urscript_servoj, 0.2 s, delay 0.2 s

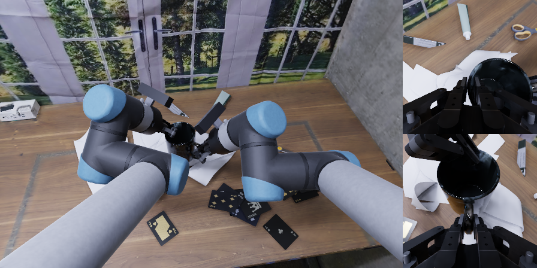R joints -187 -79 118 -152 -63 -48, 586 -67 172, 39 41 -82, 73 -68 1, 13. L joints -207 -68 103 -158 -100 15, 663 16 195, 41 -41 -82, -70 -71 0, 12. Camera 163 -4 775, 62 -10 -78, -15 -99 0
servoj([-3.2564, -1.3703, 2.0645, -2.6593, -1.0933, -0.8403]) # right
rq_move(217) # right
servoj([-3.6123, -1.1925, 1.7988, -2.7637, -1.7500, 0.2586]) # left
rq_move(220) # left

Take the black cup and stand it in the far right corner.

servoj([-3.2548, -1.3696, 2.0614, -2.6577, -1.0942, -0.8377]) # right
rq_move(255) # right
servoj([-3.5960, -1.2921, 1.8280, -2.6924, -1.7591, 0.2721]) # left
rq_move(159) # left
